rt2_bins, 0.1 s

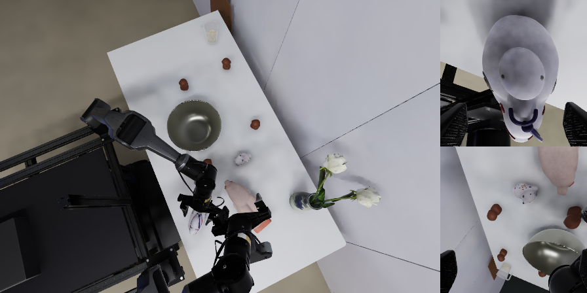R 333 -198 289, 39 48 -79, -91 5 -41, 99. L 181 -178 80, -46 -45 -76, 71 -70 -1, 76. Camera 279 -163 953, 10 21 -97, 91 -41 0

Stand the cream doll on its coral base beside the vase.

0 128 128 128 128 128 128 0 128 128 131 128 128 128 58
